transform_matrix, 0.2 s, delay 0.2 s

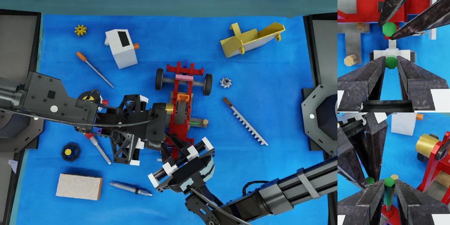R -70 24 113, 80 52 -29, 56 -83 4, 11. L -61 60 86, -5 -49 -87, -99 11 -1, 12. Camera -136 20 657, 23 -1 -97, 1 -100 1
right matrix: 0.221 0.557 0.801 -0.070 0.190 -0.830 0.525 0.024 0.957 0.036 -0.289 0.113; gripper: 0.011
left matrix: -0.098 -0.994 -0.045 -0.061 -0.866 0.107 -0.489 0.060 0.491 -0.009 -0.871 0.086; gripper: 0.012

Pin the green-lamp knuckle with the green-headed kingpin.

right matrix: 0.223 0.558 0.800 -0.069 0.188 -0.829 0.526 0.024 0.957 0.033 -0.289 0.099; gripper: 0.000
left matrix: -0.096 -0.994 -0.045 -0.061 -0.866 0.106 -0.489 0.060 0.491 -0.007 -0.871 0.087; gripper: 0.000
